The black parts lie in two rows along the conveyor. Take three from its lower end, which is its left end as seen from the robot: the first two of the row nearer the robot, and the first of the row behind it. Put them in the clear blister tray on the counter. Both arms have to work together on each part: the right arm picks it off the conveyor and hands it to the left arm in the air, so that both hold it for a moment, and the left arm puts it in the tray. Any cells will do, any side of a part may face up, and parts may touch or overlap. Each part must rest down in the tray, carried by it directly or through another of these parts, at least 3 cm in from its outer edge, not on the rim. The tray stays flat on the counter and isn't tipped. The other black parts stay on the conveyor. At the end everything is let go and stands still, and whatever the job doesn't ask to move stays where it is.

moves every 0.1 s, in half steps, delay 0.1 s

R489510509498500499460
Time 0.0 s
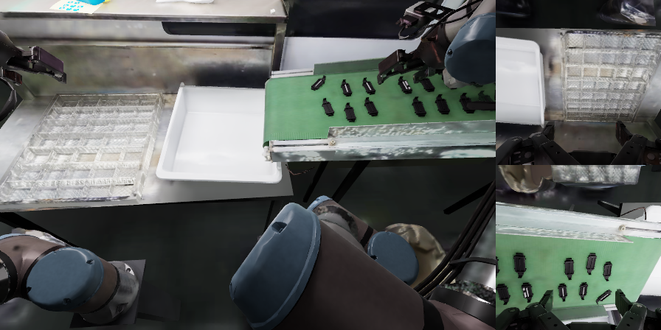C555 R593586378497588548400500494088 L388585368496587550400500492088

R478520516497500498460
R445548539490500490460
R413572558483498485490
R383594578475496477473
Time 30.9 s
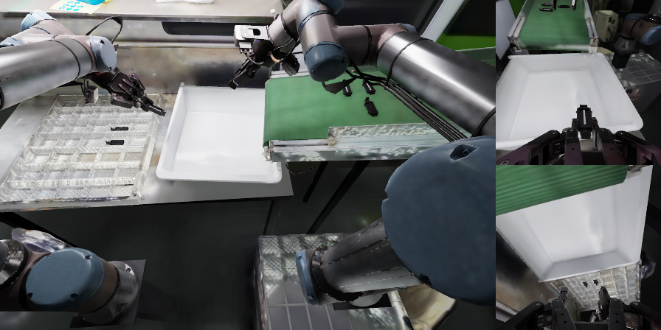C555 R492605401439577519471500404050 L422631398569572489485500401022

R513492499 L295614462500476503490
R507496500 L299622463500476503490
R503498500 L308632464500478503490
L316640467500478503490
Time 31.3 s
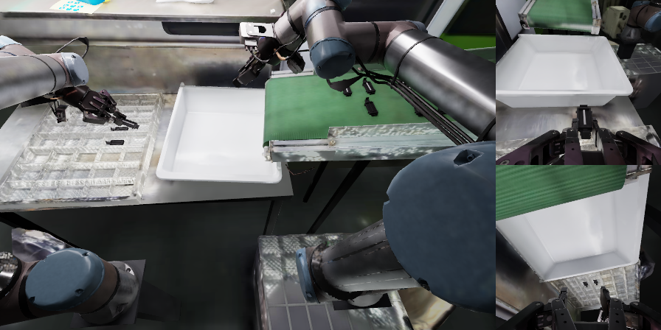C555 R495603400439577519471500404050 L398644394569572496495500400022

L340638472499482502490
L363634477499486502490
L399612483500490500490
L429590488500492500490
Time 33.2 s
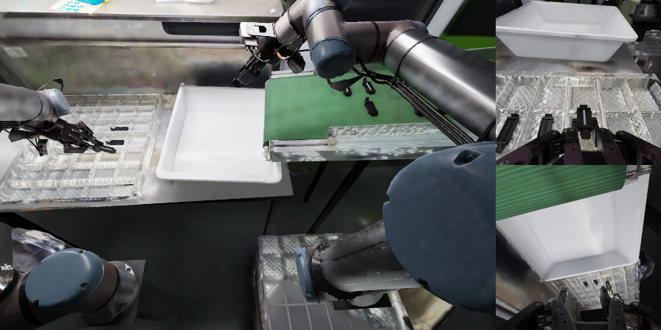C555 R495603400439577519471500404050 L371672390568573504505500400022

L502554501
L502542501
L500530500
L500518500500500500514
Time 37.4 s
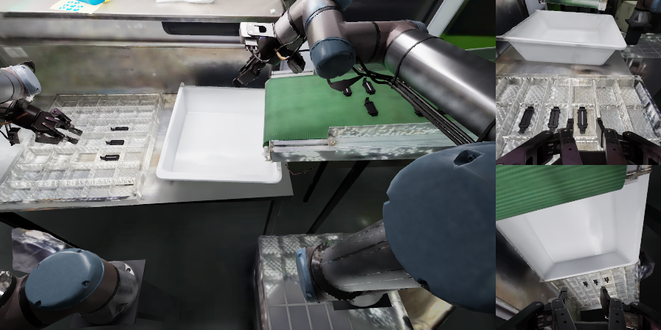C555 R495603400439577519471500404050 L359658389568573504505500400035

done
